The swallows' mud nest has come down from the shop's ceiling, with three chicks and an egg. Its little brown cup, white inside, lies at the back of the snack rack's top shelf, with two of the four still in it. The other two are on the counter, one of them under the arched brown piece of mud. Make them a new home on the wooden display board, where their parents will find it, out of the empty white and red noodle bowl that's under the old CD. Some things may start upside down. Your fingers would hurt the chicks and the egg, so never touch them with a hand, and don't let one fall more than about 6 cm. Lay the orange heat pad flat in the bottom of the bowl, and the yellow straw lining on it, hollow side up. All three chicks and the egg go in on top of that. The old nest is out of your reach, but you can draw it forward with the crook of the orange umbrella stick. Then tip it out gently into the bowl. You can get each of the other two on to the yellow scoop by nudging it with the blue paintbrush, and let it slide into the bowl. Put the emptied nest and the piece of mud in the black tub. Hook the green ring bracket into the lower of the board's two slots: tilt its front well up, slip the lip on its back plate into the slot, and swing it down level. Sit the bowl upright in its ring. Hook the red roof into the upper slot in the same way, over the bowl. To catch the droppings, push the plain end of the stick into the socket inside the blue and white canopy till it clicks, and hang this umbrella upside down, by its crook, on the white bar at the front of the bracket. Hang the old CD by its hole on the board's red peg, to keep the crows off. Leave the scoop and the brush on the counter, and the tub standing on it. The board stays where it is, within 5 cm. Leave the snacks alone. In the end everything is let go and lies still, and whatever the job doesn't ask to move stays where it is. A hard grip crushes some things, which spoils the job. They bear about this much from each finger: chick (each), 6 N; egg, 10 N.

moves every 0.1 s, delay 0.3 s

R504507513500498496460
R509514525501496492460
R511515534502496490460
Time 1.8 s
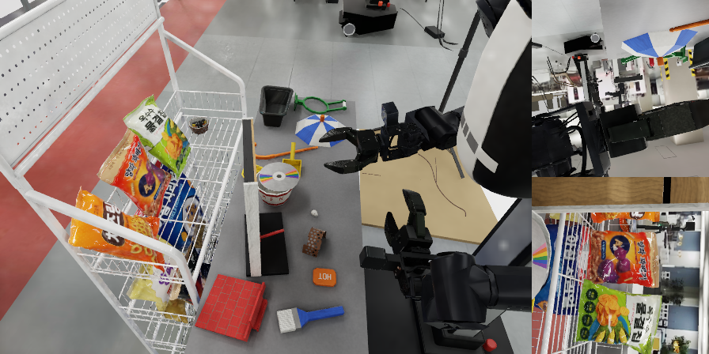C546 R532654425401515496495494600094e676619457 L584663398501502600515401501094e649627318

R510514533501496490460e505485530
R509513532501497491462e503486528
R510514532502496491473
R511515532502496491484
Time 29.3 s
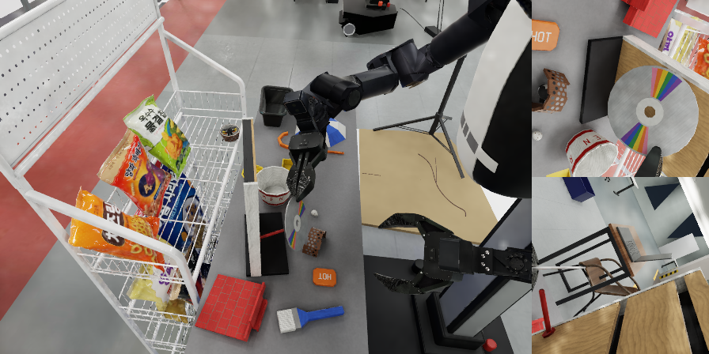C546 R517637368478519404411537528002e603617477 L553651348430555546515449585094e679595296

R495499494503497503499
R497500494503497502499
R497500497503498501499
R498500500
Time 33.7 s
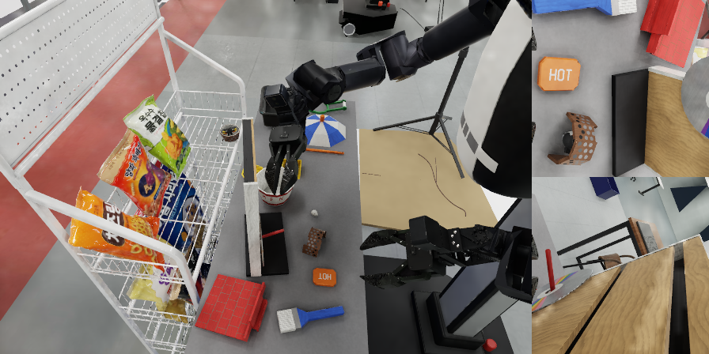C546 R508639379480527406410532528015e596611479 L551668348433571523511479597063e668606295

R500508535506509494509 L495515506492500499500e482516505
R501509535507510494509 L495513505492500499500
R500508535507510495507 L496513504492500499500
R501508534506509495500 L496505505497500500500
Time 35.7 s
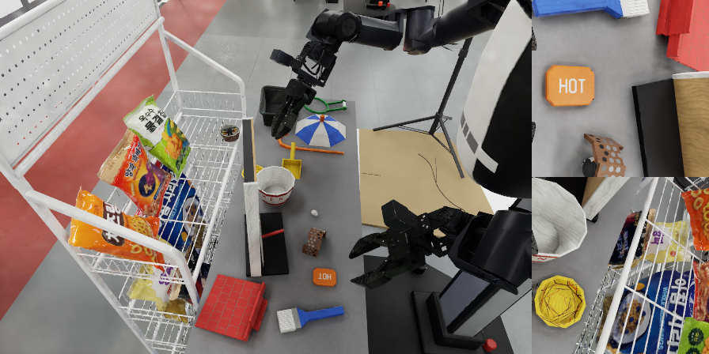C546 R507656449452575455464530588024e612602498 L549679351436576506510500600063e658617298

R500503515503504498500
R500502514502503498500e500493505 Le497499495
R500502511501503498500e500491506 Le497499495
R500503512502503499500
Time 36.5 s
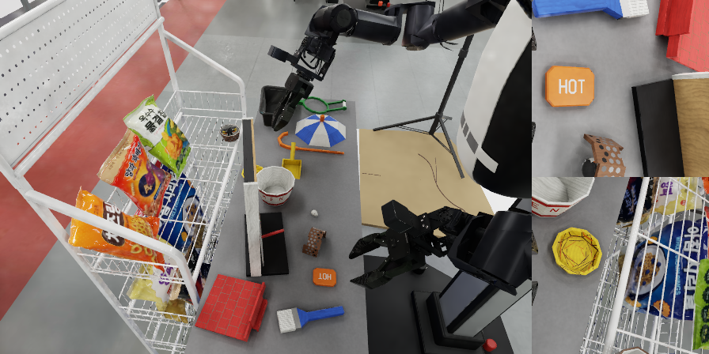C546 R506659460452580465476526594024e611599500 L549679350436576506510500600063e657616297

R500500504e501493505
R501502504
hold
hold
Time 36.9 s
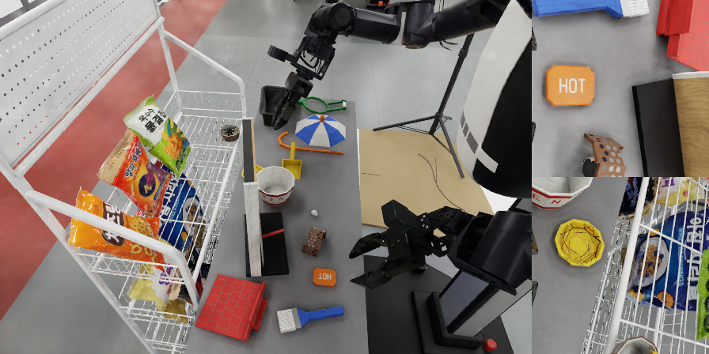C546 R506659462453582467478525594024e611598500 L549679351436576506510500600063e657616297

hold
hold
hold
hold
hold
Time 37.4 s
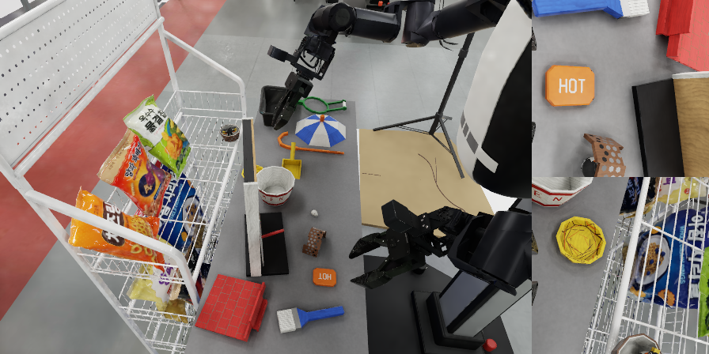C546 R506660463453582467478525594024e611597501 L549679351436576506510500600063e656617297

hold
L494508500
L487515501
L485517502
L486514503
L489511502
L491509502
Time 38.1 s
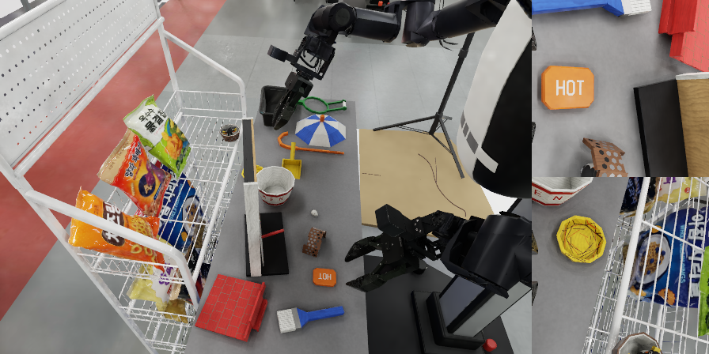C546 R506660463453582468478524594024e611597501 L545684350436577506510501599063e654618298

L494505502
L495505502
L495505502
L495505502
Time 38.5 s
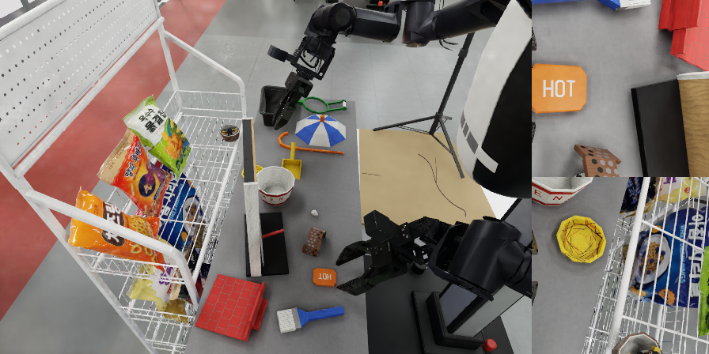C546 R506660463453582468478524594024e611597501 L542688351436577506510501600063e651621299

L495505502
L495505502
L497503502
L499501502501500500460
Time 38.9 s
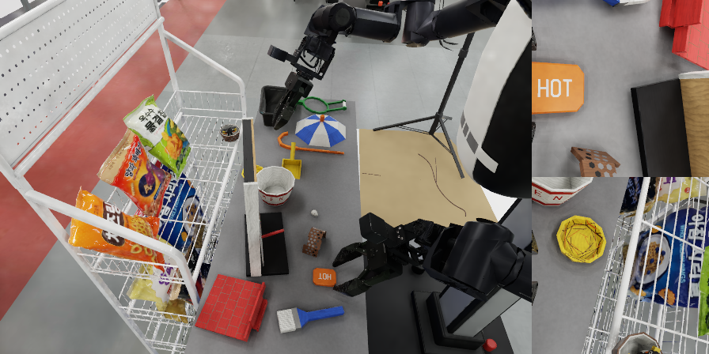C546 R506660463453582468478524594024e611597501 L540690351436577506510500599063e649622299

L499500501500500500460
L500500501500500500460
L502502501500500499460
L502502501500500499460
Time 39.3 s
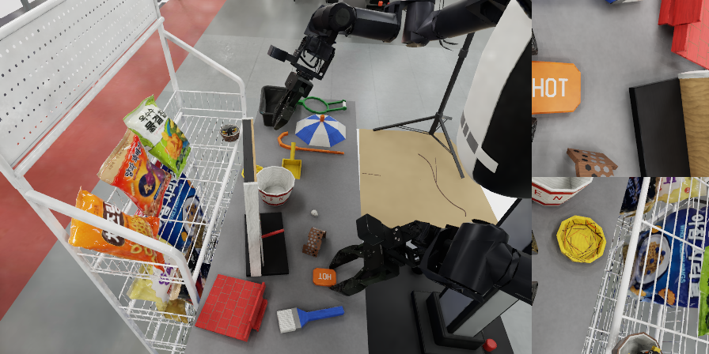C546 R506660463453582468478524594024e611597501 L539690351435576506510500600044e648622300

L502502501500500499460
L502502500
L502502500
L502502500
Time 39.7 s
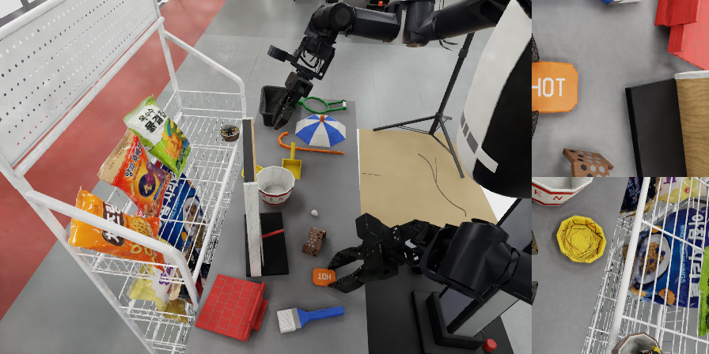C546 R506660463453582468478524594024e611597501 L539690351435576506510500600044e648622300

L502502500
L502502500
L502502500
L502502500
L502502500
L502489501
L502477501
L503462514507502501490
L506455526514504501490
L511459534517505499490
L510464536518505499490
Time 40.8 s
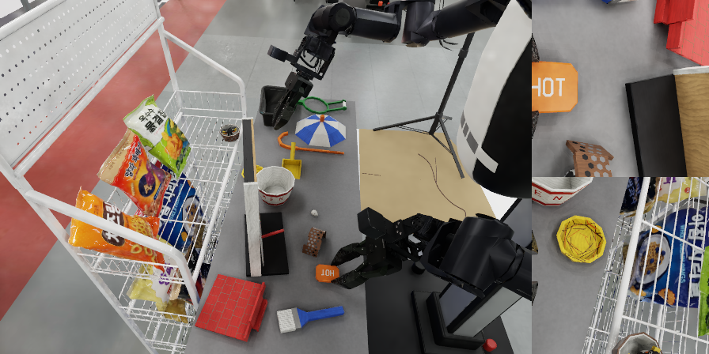C546 R506660463453582468478524594024e611597501 L541683354437577510512497599044e649622301

L508467541518507499490
L506468543517508498490
L497473539512507499490
L488478534508506500490e469515507
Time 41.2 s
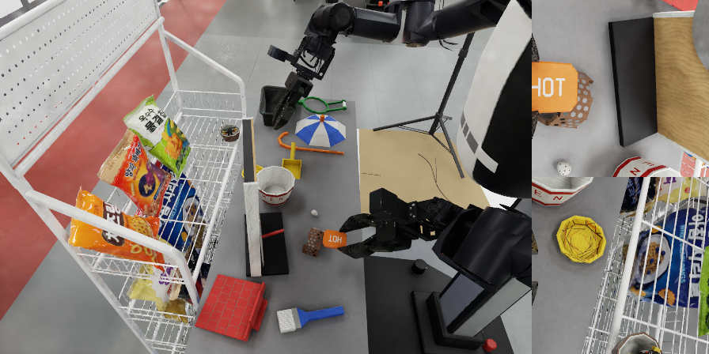C546 R506660463453582468478524594024e611597501 L546669371442573535520471594044e650622301

L486482533506506499490e463515506
L490487522504504500490
L485490521501504500490
L481493526500506498490
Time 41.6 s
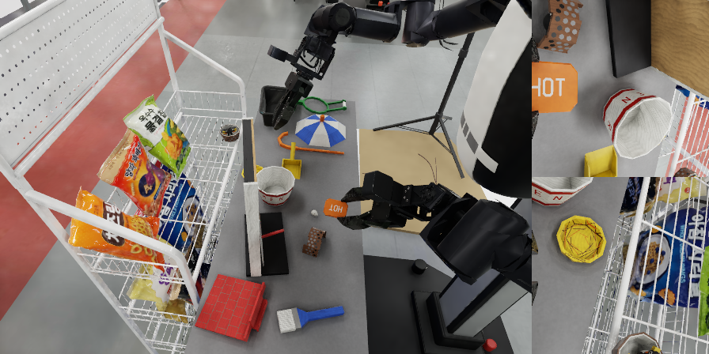C546 R506660463453582468478524594024e611597501 L545661386449569551528457586044e642626305

L474487533501507499490e443510513
L479489521501504500490e457503500
L480494519497505500490
L477499522495505499490
